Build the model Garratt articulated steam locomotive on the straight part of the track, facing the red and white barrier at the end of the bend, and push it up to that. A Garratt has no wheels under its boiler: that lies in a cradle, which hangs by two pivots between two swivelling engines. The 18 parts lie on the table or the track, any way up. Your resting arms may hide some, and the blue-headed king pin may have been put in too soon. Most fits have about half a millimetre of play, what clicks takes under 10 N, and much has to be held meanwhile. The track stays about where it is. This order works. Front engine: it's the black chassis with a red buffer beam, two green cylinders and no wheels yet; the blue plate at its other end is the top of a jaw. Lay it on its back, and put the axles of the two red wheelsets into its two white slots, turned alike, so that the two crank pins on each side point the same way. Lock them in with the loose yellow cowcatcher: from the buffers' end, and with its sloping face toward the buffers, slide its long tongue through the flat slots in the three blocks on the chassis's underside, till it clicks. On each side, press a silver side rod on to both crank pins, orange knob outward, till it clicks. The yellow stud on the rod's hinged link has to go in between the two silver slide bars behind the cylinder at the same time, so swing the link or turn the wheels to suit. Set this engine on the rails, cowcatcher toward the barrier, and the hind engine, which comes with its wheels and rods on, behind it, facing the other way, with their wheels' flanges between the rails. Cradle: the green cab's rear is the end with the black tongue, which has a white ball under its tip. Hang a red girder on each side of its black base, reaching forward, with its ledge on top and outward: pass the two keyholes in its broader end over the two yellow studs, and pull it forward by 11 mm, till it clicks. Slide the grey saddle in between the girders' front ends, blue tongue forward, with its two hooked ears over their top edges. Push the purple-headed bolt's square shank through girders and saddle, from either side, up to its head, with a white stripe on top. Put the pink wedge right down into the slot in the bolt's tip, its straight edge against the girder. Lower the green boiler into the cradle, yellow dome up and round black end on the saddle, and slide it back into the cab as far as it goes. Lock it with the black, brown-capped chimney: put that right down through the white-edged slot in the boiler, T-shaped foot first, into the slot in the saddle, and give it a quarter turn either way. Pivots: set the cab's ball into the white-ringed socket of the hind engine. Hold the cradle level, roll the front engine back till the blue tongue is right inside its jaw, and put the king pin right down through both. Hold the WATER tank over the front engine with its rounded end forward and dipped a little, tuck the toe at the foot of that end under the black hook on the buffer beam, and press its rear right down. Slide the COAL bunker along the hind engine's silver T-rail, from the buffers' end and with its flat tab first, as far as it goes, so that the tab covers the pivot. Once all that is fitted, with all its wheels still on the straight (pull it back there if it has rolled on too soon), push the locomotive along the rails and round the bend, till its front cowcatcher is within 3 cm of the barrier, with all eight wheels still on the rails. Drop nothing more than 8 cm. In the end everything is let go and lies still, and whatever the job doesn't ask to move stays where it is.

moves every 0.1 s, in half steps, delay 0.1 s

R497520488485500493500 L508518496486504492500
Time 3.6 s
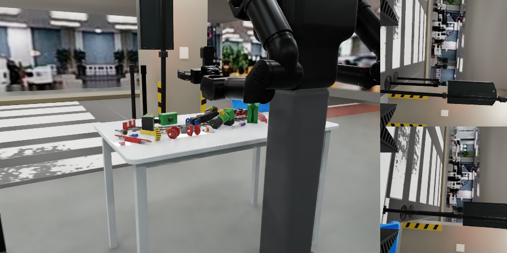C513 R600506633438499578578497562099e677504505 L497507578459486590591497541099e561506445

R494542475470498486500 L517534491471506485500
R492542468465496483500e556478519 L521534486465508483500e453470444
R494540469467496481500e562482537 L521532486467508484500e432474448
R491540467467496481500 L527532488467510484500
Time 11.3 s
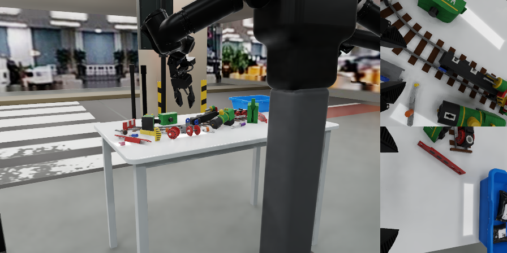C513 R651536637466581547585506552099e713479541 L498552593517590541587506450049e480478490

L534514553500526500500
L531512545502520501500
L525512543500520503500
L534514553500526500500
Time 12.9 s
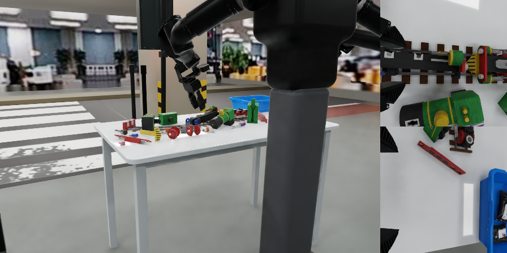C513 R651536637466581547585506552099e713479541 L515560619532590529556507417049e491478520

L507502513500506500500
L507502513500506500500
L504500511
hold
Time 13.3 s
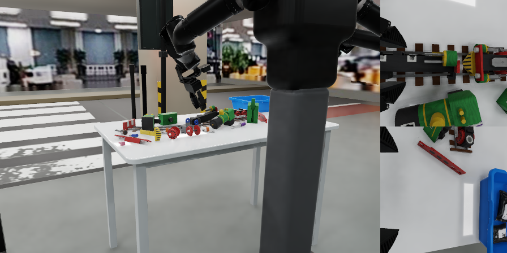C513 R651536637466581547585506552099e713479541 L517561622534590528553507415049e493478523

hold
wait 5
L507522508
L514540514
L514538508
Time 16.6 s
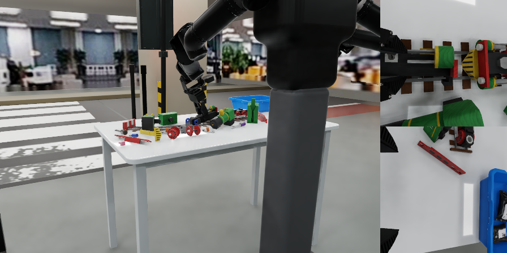C513 R651536637466581547585506552099e713479543 L522574627534590528552507415029e503482530

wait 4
R465500490492486501500 L499468502
R431500478486472502500 L498438503502502501490
R415496475483464502491 L489402517513510506490
R416500471480464502491e503440592 L486386527521516509490
R419500473482464501492e498430596 L479384529527518511490
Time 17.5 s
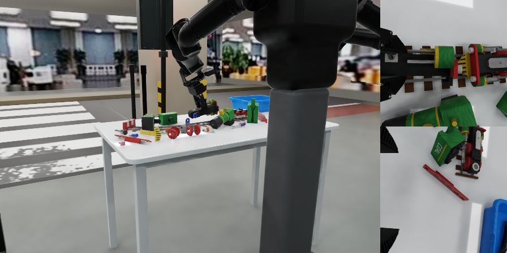C513 R637535632457585531573513567097e713472555 L520563627532590530548512413029e497479527

R422502473482466501495 L482386529528520513490
R420500472480466502500 L500414516530522517490
R435500476484470500500 L521438506532524518490
R466506485491480498500 L527472496517516508490
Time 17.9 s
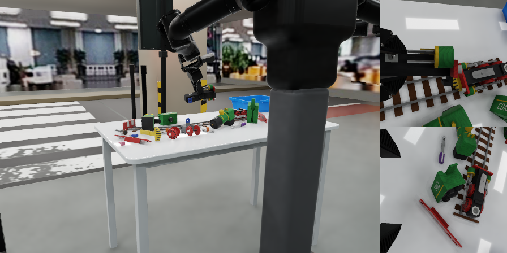C513 R619534627449586508554524581090e709453576 L517544632527585545534535413029e488473520

R461514479486476499500e422372581 L534490486515514510490
R432512466482468503500 L546494481526518518490
R420506469483466509500 L561496472527522521490
R421504470483466512500 L563500469525522520490
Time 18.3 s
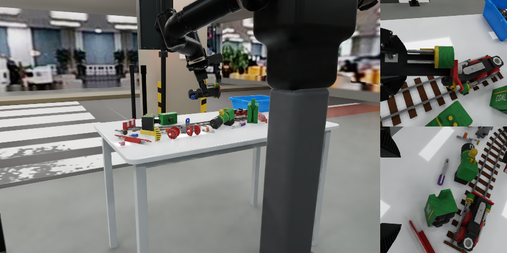C513 R607534623447584490536533587090e694427593 L524542629523580555518552417029e485474514

R422504473483466512500 L562496470527520521490e497520469
R422504473486468512500 L565498467527520524490e500522472
R420502475486468512500 L578498460522518520490
R420502472484466513500 L582500455518514519490
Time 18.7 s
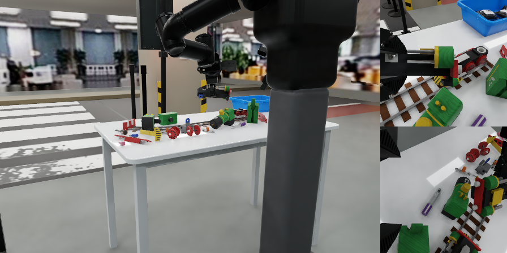C513 R588533616445575464507548588090e674426604 L538541622518571568494570429029e485478508

R428502478486470512500 L591498450518512519490
R440504482487476510500 L606498444516514518490
R465504492493486505500 L614500438515514517490
R487504497 L608500438516512518490
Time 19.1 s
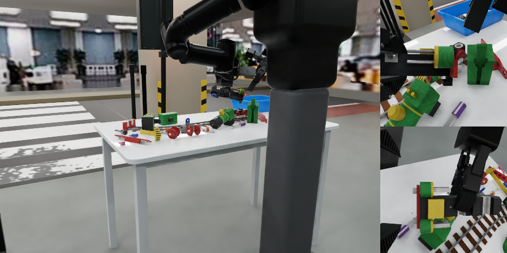C513 R576533612448568448488554583090e660430609 L556541612513564576477576440029e488483509

L568502460510508510490e528528513
L527506483e510514498
L493498502
L495494506
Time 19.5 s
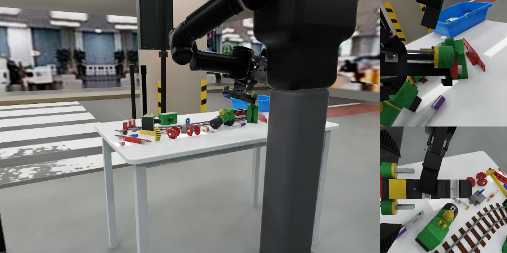C513 R576533612448568448488554583090e659430610 L565542606513562578472577443029e492487511

L498494506
L498492506
L499494504
hold
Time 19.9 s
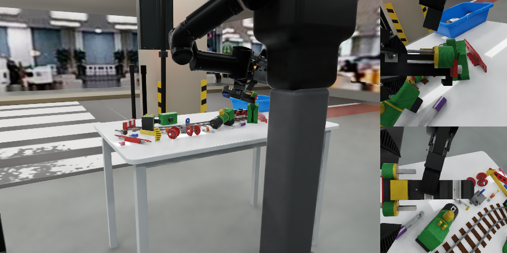C513 R576533612448568448488554583090e658430610 L564541607513561578472578444029e492487511

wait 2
R490518487
R480532477
R482530475
R483524479
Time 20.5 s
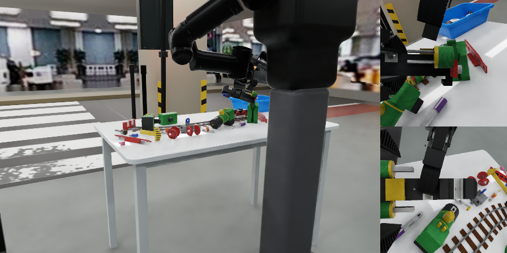C513 R573537610448568448488555583090e657432610 L564541607512561578472578444029e492487511

R487522482
R490518484
R490514487
R489512488
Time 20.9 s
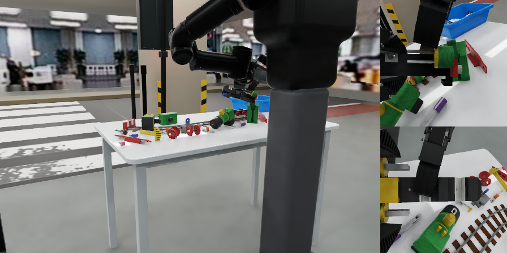C513 R571541606448568448488555583090e654435611 L564541607512561578472578444029e492487511

R492510491
R492510494
R494508495
R494506495
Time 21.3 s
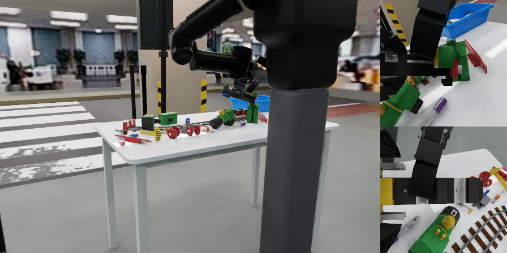C513 R569543604449568448488555583090e653436611 L564541607512561578472578444029e492487511

R493508497
R495506496
R497502500
hold
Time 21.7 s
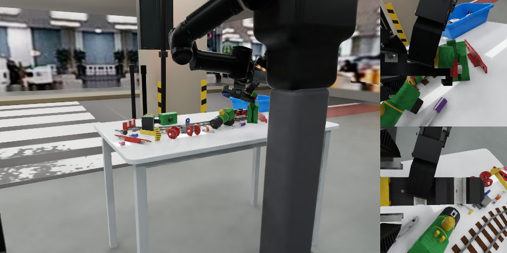C513 R568544603449568448488555583090e652437611 L564541607512561578472578444029e492487511

hold
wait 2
R499500502502498501460
R500500500502498501460
R501500498500500500460
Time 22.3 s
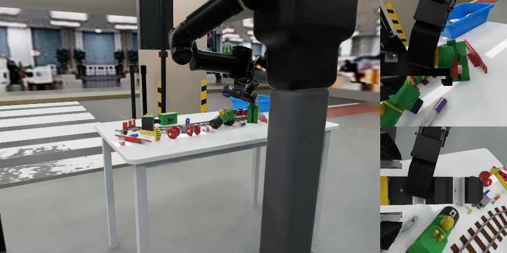C513 R568544604448568448488554583079e652437611 L564541607512561578472578444029e492487511

R501500498500500500460
R501500498500500500460
R501500498500500500460
hold
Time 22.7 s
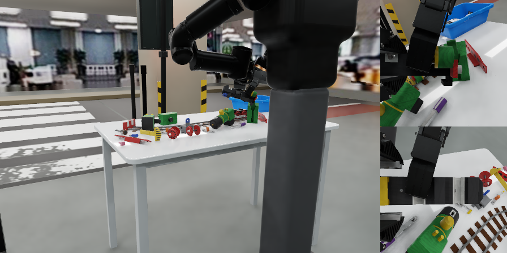C513 R568544604448568448488554583073e652437611 L564541607513561578472578444029e492487511

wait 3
L498500499500500500514
L498500499500500500514
L500500500500500500512
L498504499497500500506
L498506496
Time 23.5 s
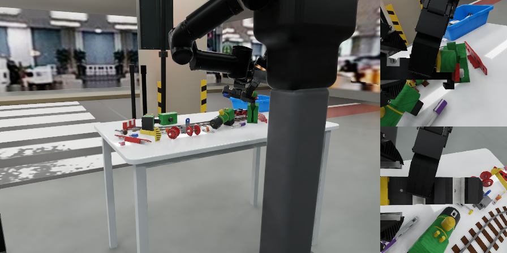C513 R569545603449568448488554583073e652437611 L564540608513561579472578444041e492486511

L500506497
L500506497
L500504497
L496484473
L492464450
L495458445501500498505
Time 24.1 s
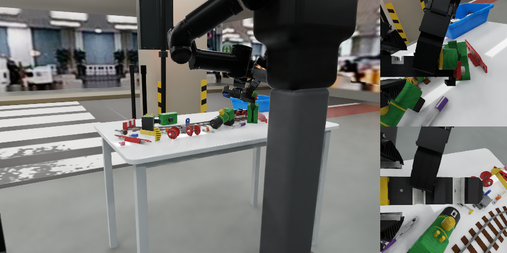C513 R568545603449568448488554583073e652437611 L563538604512561578472577443041e491485510

L496462451501502498505
L500482472
L501494493
hold
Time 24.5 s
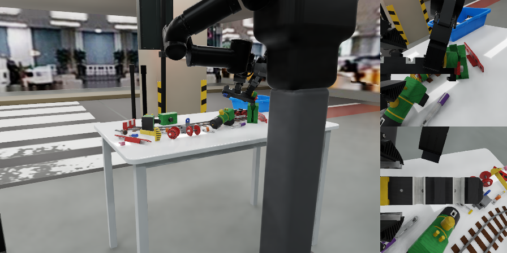C513 R568545603448568448488554583073e652437611 L562533597513561578472578444046e486483505

hold
R500522484515496494490 L455480508499490492500
R498544468529492490490 L409462514500480484500
R497550449531486487490 L384448523503474484500
R500552452531488487490 L393452522501478483500
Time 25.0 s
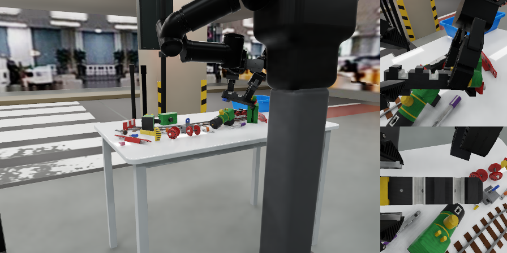C513 R568551600453577457488543590073e650436611 L550528598510561579483579441046e482479498

R502550453531488487490 L403458515502476481500
R503552451532488485490 L408464506505474481500
R500552452532488485490 L423482487503472477500
R500552449531488487490 L423492477503468474500
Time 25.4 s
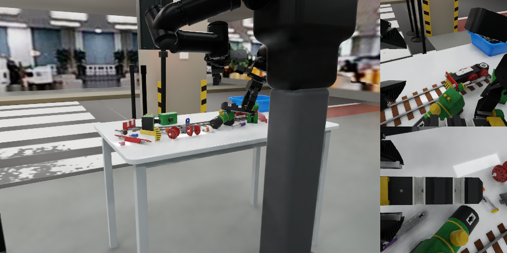C513 R567563592465591478484518597073e638436611 L528521600503559581509580441046e478473484

R502552450531488487490 L433496472503470474500
R502552450531488487490 L436496472504470475500
R501532467517492491490 L438498471504470475500e506498441
R504510483502496497490e504524501 L441502468504470475500e508496442
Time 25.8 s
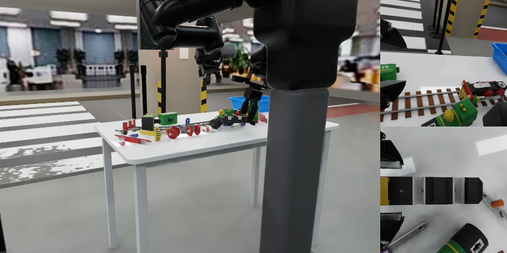C513 R566571584473596493478501598073e627439609 L517521595497557582533578447046e477471474

R503502505e523520506 L459514462505472478500
R500502503 L474522456506474479500
L497534446505478478500
L508542442504480483500
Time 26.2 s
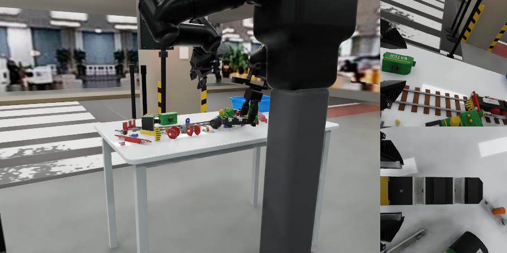C513 R566572583474596493477501597073e628442609 L509525585489554583558572461046e479470462

L519548438504480483500
Re515514504 L521552435503480480500
Re513514503 L511532460500490487500
L503516484
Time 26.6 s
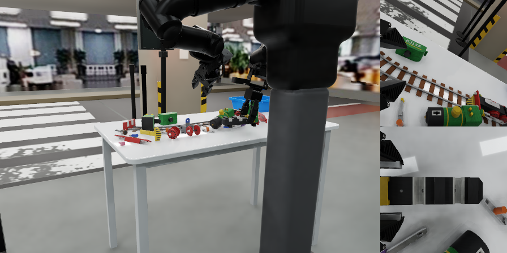C513 R567572583474596494477500597073e629443609 L512532575486553583569566470046e481469456

hold
hold
hold
hold
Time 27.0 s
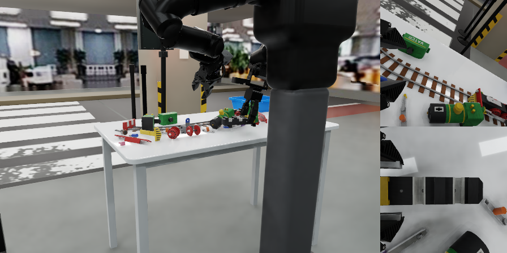C513 R567572583474596494477500597073e629443609 L512533574486554583570565470046e481468456

hold
hold
hold
R500512500
R500522500
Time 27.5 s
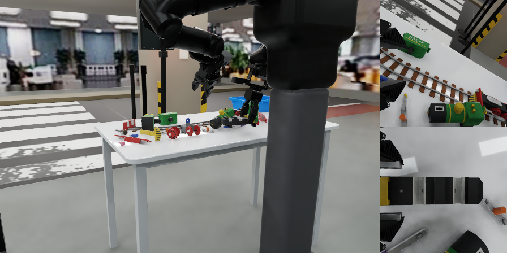C513 R567573584474596494477500597073e629444609 L512533574486554583570565470046e481468455

R500526497
R501522496
R500516497499500502490e510522500
R500514497e514522501
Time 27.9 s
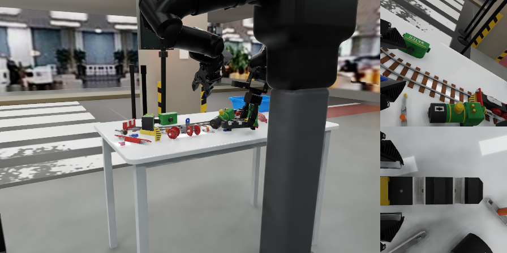C513 R566577584474596494477500597073e629447609 L512533574486554583570565470046e481468455

R500514497
R500510497
R500508497
R500510497
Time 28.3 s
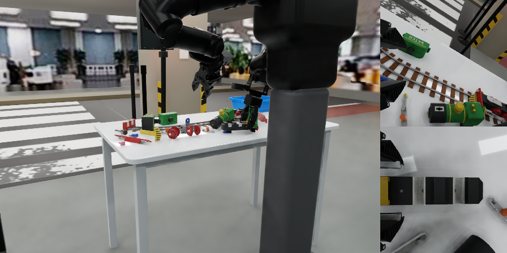C513 R566579584473596494478500597073e630450609 L512533574486554583570565470046e481468455

R501508496
R501506496
R501506496
R501506496
R502506497
R504506495
R504506495
R502506497
R502506497
R504506495
R502506497
R502506497
R504506495
R504506495500500500514
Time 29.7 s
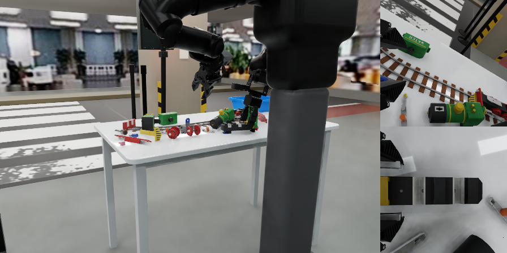C513 R566579584473596494478500597073e630451609 L512533574486554583570565470046e481468455

R502506497500500500511
R504504495500500500509
R504502498
R502502497
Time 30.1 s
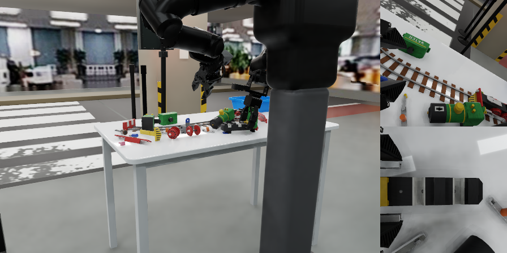C513 R566580584473596494478499598083e630451609 L512533574486554583570565470046e481468455

hold
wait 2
R510468500
R517436504
R517424511
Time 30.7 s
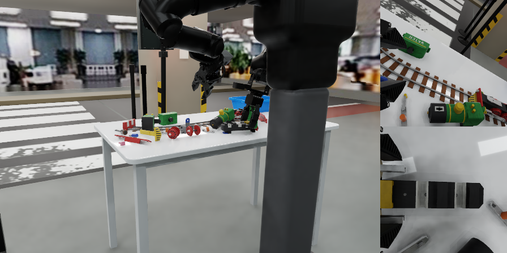C513 R568576583473596494478500597083e632449610 L512533574486554583570565470046e481468455

R514430508
R508460506
R499486504
R500496500
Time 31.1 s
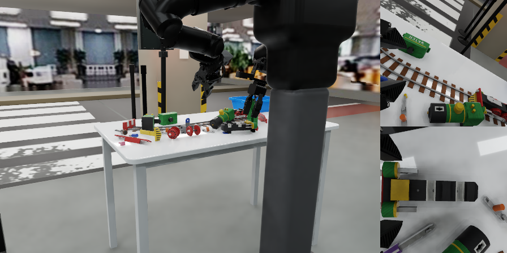C513 R570566584473596494478500597083e637440611 L512533574486554583570565470046e481468455

hold
hold
R499498504
hold
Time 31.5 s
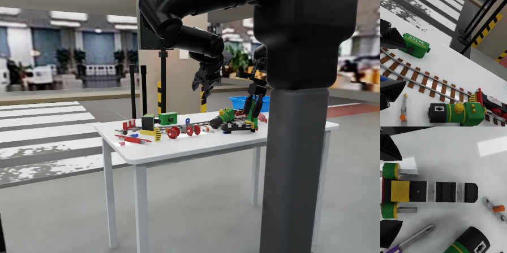C513 R571566584473596494478500597083e637440611 L512533574486554583570565470046e481468456

hold
L497508498491510511511
L494516498483518522511
L494516498480522525520
L501516498480522522515
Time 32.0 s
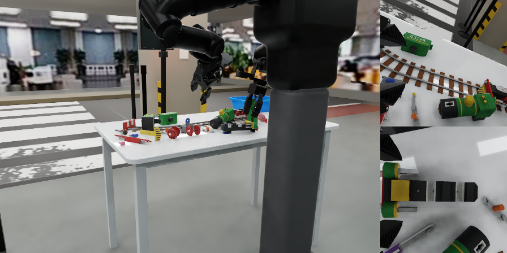C513 R571566584473596494478500597083e637440611 L511536574487559579559569458055e480469457

L498518496480522522514
L500518497480522522509
L498520496478524524505
L498520496480524522500
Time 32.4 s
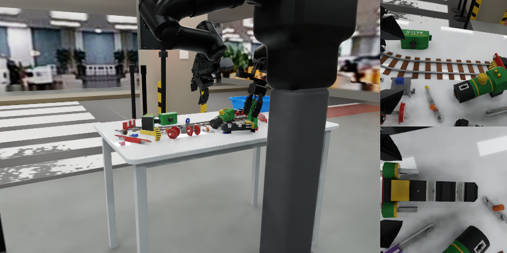C513 R571566584473596494478500597083e637440611 L510540573488569571539569439071e479469462

L495520496480524522500
L495522496479526519500
L495522496479526519500
L490520497481526521500
